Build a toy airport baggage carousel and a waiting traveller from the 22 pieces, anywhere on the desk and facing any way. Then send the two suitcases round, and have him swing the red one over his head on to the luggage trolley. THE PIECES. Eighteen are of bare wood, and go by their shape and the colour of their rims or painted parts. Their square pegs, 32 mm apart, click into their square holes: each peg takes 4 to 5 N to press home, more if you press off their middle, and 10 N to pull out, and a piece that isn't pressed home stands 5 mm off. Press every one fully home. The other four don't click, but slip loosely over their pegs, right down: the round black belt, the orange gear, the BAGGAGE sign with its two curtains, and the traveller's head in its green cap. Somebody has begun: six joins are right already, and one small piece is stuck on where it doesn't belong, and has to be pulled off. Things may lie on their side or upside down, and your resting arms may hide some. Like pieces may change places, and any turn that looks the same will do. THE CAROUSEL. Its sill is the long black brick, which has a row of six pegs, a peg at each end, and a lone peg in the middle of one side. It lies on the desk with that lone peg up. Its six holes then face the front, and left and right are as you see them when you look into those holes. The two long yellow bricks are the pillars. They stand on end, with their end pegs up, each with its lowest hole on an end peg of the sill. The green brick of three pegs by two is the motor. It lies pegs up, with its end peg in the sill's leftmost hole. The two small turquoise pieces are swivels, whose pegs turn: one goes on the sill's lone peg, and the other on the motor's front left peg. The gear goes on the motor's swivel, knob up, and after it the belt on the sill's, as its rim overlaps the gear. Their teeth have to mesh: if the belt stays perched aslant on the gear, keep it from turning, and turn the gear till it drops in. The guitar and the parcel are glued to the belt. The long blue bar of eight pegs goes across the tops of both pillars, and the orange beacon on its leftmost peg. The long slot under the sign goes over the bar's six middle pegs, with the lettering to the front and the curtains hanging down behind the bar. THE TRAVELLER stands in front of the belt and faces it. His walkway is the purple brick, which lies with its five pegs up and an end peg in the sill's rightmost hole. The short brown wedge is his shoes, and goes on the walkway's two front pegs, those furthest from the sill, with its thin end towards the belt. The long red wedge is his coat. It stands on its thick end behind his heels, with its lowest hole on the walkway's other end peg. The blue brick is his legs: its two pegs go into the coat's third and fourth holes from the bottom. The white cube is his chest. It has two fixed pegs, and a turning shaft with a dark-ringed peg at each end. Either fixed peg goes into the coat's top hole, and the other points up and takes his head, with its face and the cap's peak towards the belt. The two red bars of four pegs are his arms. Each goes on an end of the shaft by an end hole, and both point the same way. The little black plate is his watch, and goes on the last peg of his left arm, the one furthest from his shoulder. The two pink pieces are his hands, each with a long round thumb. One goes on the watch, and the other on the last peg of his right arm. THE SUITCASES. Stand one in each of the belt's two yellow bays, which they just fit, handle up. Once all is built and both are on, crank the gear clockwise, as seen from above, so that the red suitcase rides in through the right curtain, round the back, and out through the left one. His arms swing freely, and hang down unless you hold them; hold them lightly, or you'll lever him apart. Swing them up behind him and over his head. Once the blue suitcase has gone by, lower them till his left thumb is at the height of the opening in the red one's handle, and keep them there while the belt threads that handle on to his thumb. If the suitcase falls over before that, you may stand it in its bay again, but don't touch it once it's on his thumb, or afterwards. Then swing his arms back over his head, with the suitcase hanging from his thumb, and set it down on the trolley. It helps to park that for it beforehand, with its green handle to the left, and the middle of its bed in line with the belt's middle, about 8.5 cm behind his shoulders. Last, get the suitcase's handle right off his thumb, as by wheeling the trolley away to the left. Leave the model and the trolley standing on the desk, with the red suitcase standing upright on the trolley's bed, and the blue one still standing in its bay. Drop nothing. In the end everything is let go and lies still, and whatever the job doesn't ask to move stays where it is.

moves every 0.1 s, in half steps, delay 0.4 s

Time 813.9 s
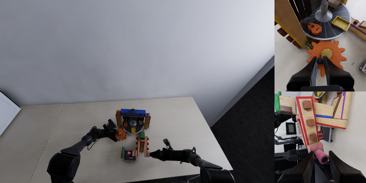C546 R528711307412546514547588505030 L465720351549576543567499426015

hold
hold
L499500499500500500517
L499500499500500500517
